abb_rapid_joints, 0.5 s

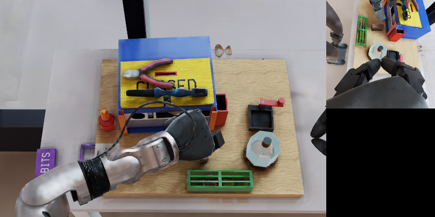R joints -1 -77 6 -5 22 5 3, 304 -245 189, 23 63 -74, 95 2 31, 0, tips -10 74 122, -9 82 120, -47 34 57. L joints -58 32 -71 4 56 3 -10, 324 -26 97, 20 3 -98, 22 -97 1, 41, tips 27 52 121, 31 103 127, 51 33 44. Camera 3 2 892, 45 3 -89, 4 -100 -1
T_ROB_R: MoveAbsJ [-1.4,-77.2,5.7,-4.9,22.3,5.3,3.4], vmax, fine, tool0;
T_ROB_R: g_MoveTo 0.0;
T_ROB_R: Set_thumb [-9.5,74.3,121.8];
T_ROB_R: Set_index [-8.7,82.2,120.2];
T_ROB_R: Set_middle [-47.3,34.2,56.8];
T_ROB_L: MoveAbsJ [-58.0,32.0,-70.9,3.7,55.5,2.6,-10.1], vmax, fine, tool0;
T_ROB_L: g_MoveTo 41.4;
T_ROB_L: Set_thumb [27.4,52.2,121.0];
T_ROB_L: Set_index [30.7,102.6,126.7];
T_ROB_L: Set_middle [51.1,33.2,44.4];

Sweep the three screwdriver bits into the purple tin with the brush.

T_ROB_R: Set_thumb [-9.5,74.7,121.6];
T_ROB_R: Set_index [-8.8,82.4,120.3];
T_ROB_L: MoveAbsJ [-57.1,21.6,-74.0,15.0,58.7,6.1,-7.8], vmax, fine, tool0;
T_ROB_L: g_MoveTo 38.1;
T_ROB_L: Set_thumb [27.5,51.8,121.1];
T_ROB_L: Set_index [30.8,103.0,126.8];
T_ROB_L: Set_middle [51.0,33.2,44.3];
